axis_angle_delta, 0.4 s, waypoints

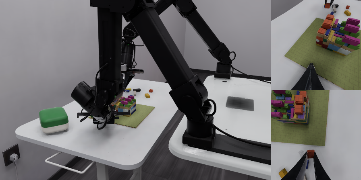R 384 -51 59, -6 44 -90, 100 8 -3, 15. L 346 155 16, 33 -75 -57, -91 -42 1, 0. Camera -72 841 409, 38 -86 -34, -91 -40 0

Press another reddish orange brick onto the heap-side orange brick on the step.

right position: -3.0 8.4 3.6; rotation: 0.80 0.53 -0.29 3.5; gripper: 0.9
left position: 0.0 0.0 0.0; rotation: 0.28 0.71 0.65 0.1
